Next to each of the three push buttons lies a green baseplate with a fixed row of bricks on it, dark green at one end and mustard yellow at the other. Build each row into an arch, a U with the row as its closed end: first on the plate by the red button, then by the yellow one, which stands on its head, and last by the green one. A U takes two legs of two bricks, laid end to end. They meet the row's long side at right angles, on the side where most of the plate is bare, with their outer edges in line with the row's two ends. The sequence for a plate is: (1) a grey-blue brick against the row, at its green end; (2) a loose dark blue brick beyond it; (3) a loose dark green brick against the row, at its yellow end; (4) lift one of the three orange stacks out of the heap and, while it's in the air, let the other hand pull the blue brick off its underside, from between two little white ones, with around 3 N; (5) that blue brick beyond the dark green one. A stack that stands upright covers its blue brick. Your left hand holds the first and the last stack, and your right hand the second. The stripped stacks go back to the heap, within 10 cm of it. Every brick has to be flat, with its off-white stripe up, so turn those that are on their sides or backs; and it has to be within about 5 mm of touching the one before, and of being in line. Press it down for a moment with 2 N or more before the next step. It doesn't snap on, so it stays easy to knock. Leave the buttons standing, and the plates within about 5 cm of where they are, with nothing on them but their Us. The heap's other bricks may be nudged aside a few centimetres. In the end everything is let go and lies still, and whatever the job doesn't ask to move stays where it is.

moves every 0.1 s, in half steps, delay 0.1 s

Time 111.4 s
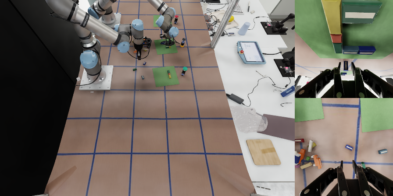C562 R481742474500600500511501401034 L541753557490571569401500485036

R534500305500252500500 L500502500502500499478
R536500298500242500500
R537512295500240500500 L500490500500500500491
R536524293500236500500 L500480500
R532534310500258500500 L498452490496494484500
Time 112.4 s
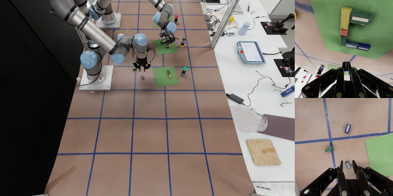C562 R488746440499600500600501503034 L540745551503578562408527470015

R505516453500442500500 L481480389418410360500
R503510475500468500500 L481486385406406361500
R502504489500484500500 L479488384393404367500
R500502496500492500500 L479490384380404372500
L480502392380412390500
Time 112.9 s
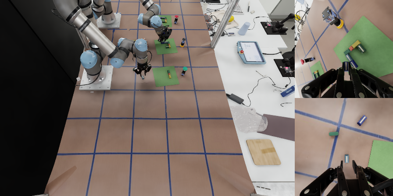C562 R489748435499600500596501527034 L538744534542584534468549419015

L479514401381422402500
L482520425406444429500
L484528446429460450500
L488522468456476470500
L494514483475488484500
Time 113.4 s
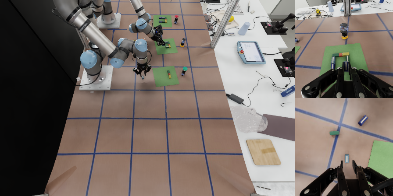C562 R489748435499600500596501529034 L536746521568572512511506401015

L495508491486494492500
L497504497494498496500
hold
hold
hold
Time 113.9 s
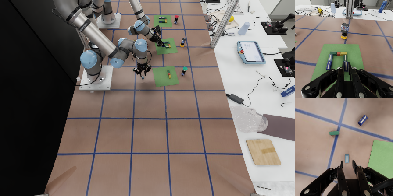C562 R488748435499600500596501528034 L536747520570570510514500401015

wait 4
L503504501
L504508500
L507520502
L510528503
L511528502
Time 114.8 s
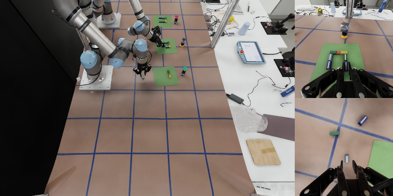C562 R488748435499600500596501528034 L535748520570571510514500401015

L511524502
L511518502
L510514503
L507510502
L507508502
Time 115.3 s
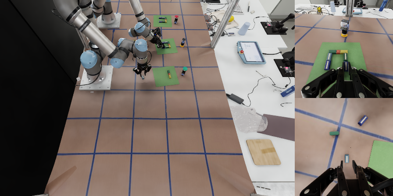C562 R488748435499600500596501528034 L537752521570571510514500401015

L504508500
L503510501
L503510501
L501510502
L501508502
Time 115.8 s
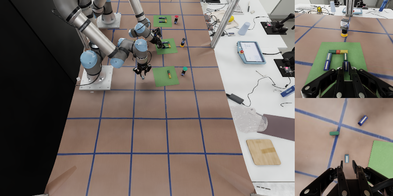C562 R488748435499600500596501528034 L537753520571570510514500401015

L501508502
L501506502
L501506502
L501504502
L501504502
L501504502
L501504502
L501504502
L501504502
L501504502
L501504502
L501504502
L501504502
L501504502
R499504503 L501502502501498502513
R498506505 L501502502501498502513
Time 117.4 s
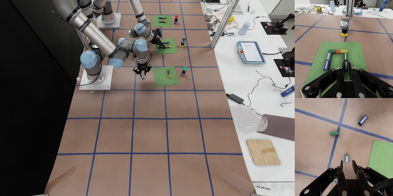C562 R488748435499600500596501528034 L537753520571570510514500401015

R498520505 L501498502501498502513
R495532504 L501494502501500502513
R497542503 L500470500496496501500
R496546501 L500446500492494501500
R496538501 L494414502472474506507
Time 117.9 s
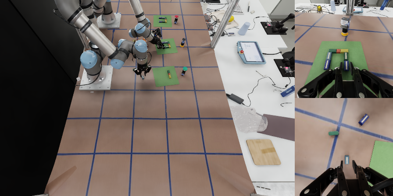C562 R488751435500600500596500528034 L537752521570571510515500401028

R496530501 L487390505455454511507
R499518503 L478374509433424520507
R499512503 L468366510415402524507
R499506503500498500480 L464378512408380529500
R499504503500498500480 L460392513405368532500
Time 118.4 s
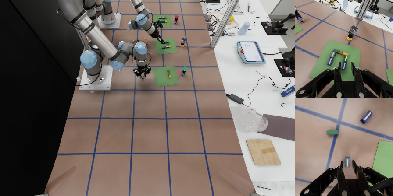C562 R488755435500600500596500528034 L534738521561578509541478412035

R498500501500498500480 L458420514409356535500
R498498501 L456446515413350536500
R503472503501506502493 L456466513422344536500
R510446505501512502500 L457478512429340538500
R539424513500542500500 L457486512438334539500
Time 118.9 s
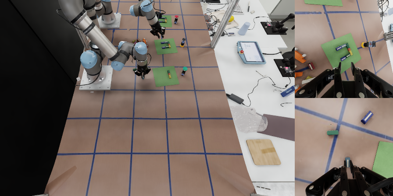C562 R488753435499600500596501528015 L527727523537593506592464487035

R568410521500570500500 L457490512445332540500
R602426531500606500500 L457492512454330541500
R629444540500634500500 L457492512463330542500
R646466547500654500500 L464492512472350539500
R656484549500664500500 L469492510481370535500
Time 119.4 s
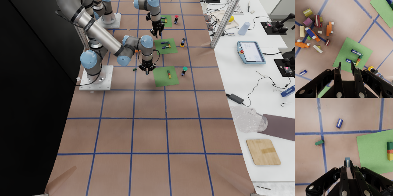C562 R501743439500600500598501481015 L521727525512599502571490569035

R664496553500672500500 L479492508489408526500
R671504554500678500500 L487494505494438517500
R664526553500672500500 L493498503497464510500
R657544551500664500500 L499498503500480504500
R628550543500634500500 L501498502499490503500
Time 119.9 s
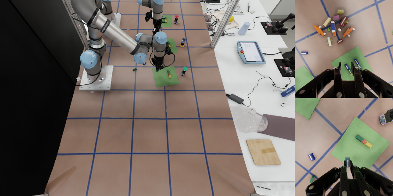C562 R523743446500600500556500417015 L518726526501600500540500592035

R598550533500604500500
R564540522500568500500
R537526514500538500500
R520514507500520500500
R510508503500510500500
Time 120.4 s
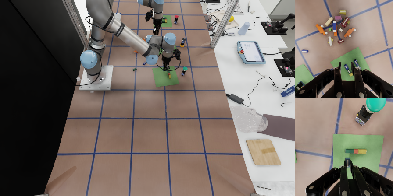C562 R534749450500600500516500401015 L518726526500600499537501593035

R505504502
hold
hold
hold
hold
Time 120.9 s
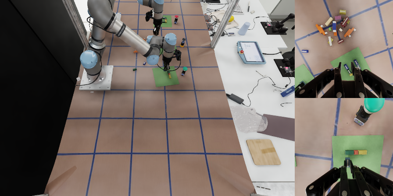C562 R535749450500600500514500401015 L518726526500600499538501593035

hold
R499504498
R500510500
R502522499
R502532499
R504532499
R504528500
R504520500
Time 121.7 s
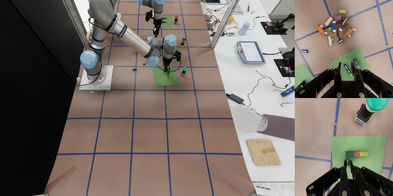C562 R536752450500600500514500401015 L518726526500600499538501593035

R503514501
R500510500
R500510500
R500510500
R497510499
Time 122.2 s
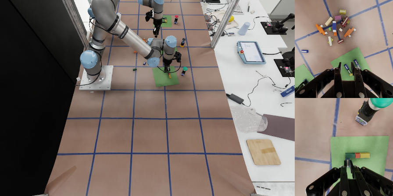C562 R536754450500600500514500401015 L518726526500600499538500593035

R497510499
R496508500
R496508500
R496506500
R496506500
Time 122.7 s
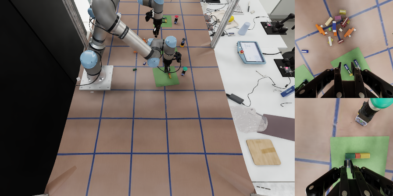C562 R537755450501600500514500401015 L518726526500600500538500593035

R496506500
R496506500
R494506500
R496506500
R494504500
R494504500
R494504500
R494504500
R494504500
R494504500
R496504500499500503512
R496502500499500503512
R494492500499498503512
R494482500501498502512
R476450509501486502500
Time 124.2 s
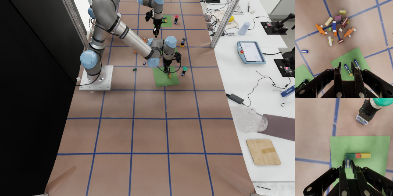C562 R536755450500600500514500401025 L518726526500600500538500593035

R456420519500472500500
R406420545500442500507
R361430566500414500507
R321452586500390500507
R294472599500372500507
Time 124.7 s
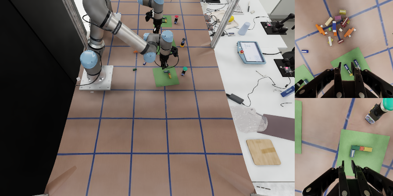C562 R524745456500600500540500408032 L518726526500600499538501593035

R294498599500372500500
R299518595500374500500
R342530574500402500500
R381534552500426500500
R424526531500454500500
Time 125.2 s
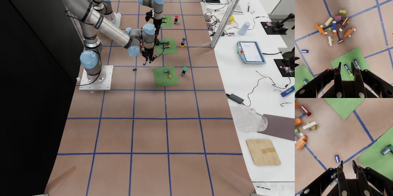C562 R496746469500600500585500448034 L518726526500600499538501593035

R457518517500474500500
R478510509500488500500
R489504504
R494502502
hold
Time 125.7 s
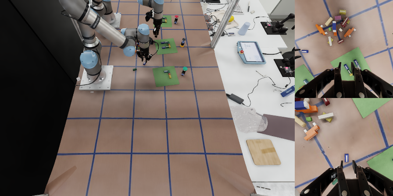C562 R491748472499600500590501457034 L518726526500600499538501593035

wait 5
R501504504
R505506509
R505520509
R505534509
R504540505
R501544504
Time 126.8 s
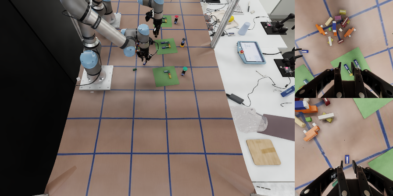C562 R492750473500600500590500457034 L518726526500600499538501593035

R499534503
R498524501
R498516501500498500481
R500510500500498500481
R500506500500498500481
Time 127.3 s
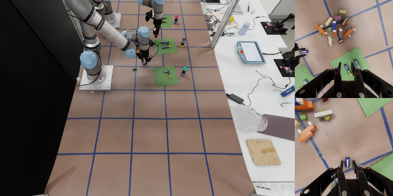C562 R492754473500600500591500458034 L518726526500600499538501593035

hold
R500496500500500500494
R500488500
R513458491500512500500
R527428481500522500500
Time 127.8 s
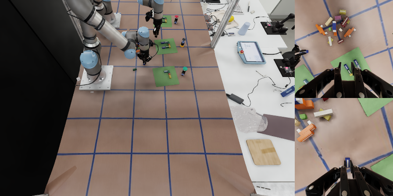C562 R491754473500600500591500458015 L518726526500600499538501593035

R569418452500554500500
R605418428500584500500
R642440401500612500500
R666462385500632500500
R667498382500634500500
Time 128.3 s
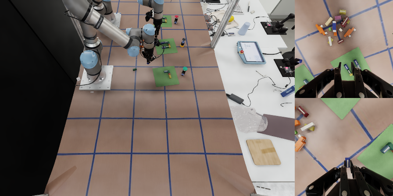C562 R505744464500600500569500428015 L518726526500600499538501593035

R662526386500630500500
R626536409500602500500
R592538433500576500500
R559528458500546500500
R534518476500526500500
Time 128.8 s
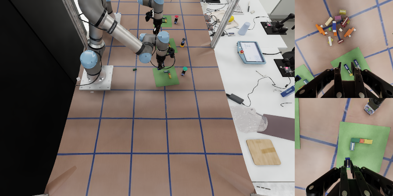C562 R525748450500600500520500402015 L518726526500600499538501593035

R518508487500514500500
R510504494500508500500
R505500496
R504498499
hold
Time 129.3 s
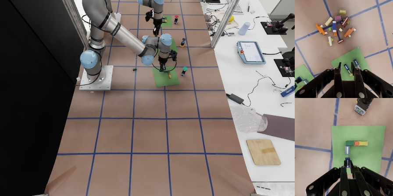C562 R527749448499600500514500401015 L518726526500600499538501593035

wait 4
R500506500
R501510502
R504522500
R505532502
R507532502
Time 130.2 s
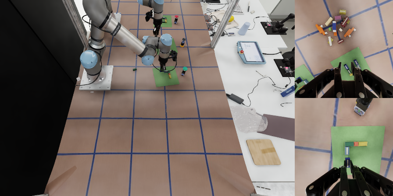C562 R528750448500600500514500401015 L518726526500600499538501593035

R507530502
R505522502
R505516502
R503514501
R503512501
